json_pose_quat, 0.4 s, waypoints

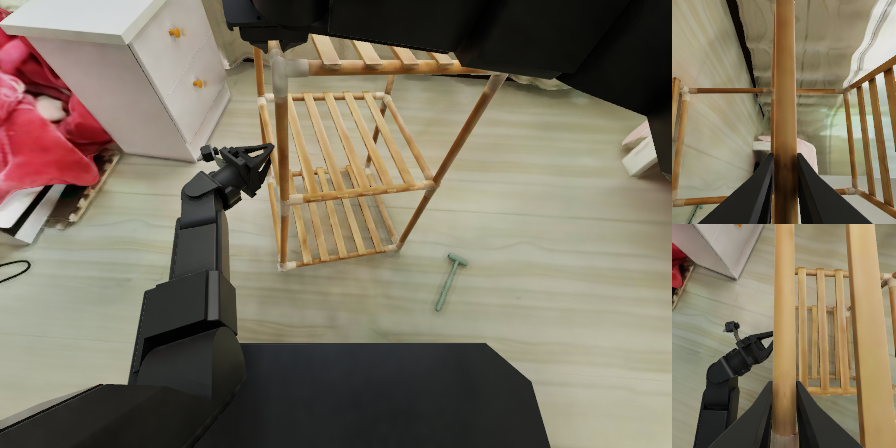R 606 105 596, 49 22 -85, 25 -96 -10, 17. L 671 168 336, 77 -64 -4, 3 -3 100, 17. Base. Camera 219 26 807, 50 0 -86, 0 -100 0
{"right": {"position": [0.606, 0.105, 0.596], "rotation": [0.084, -0.954, -0.109, -0.265], "gripper": 0.017}, "left": {"position": [0.671, 0.168, 0.336], "rotation": [0.627, 0.654, 0.304, 0.294], "gripper": 0.017}, "base": [0.000, 0.000, 0.000]}

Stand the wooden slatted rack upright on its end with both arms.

{"right": {"position": [0.596, 0.120, 0.566], "rotation": [0.042, -0.952, -0.133, -0.272], "gripper": 0.000}, "left": {"position": [0.667, 0.158, 0.304], "rotation": [0.662, 0.610, 0.321, 0.294], "gripper": 0.000}}
